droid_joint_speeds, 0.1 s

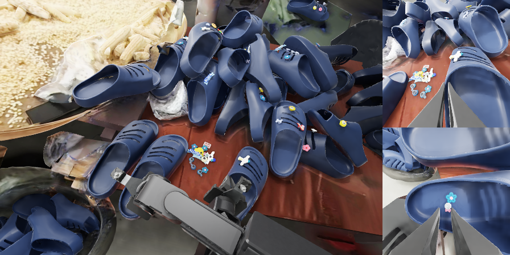R joints -58 -5 77 -46 -53 4 62, 538 107 48, 20 21 -96, 81 -58 4, 22. L joints 36 5 -60 60 20 20 -24, 554 -147 75, 80 -43 -43, -54 -82 -18, 6. Camera 407 60 645, 50 -17 -85, -13 -98 12

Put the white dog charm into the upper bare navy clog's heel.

[-0.10, 0.34, -0.19, -0.90, -0.15, -0.29, 0.59, 0.78, 0.00, 0.00, 0.00, 0.00, 0.00, 0.00, 0.00, 1.00]
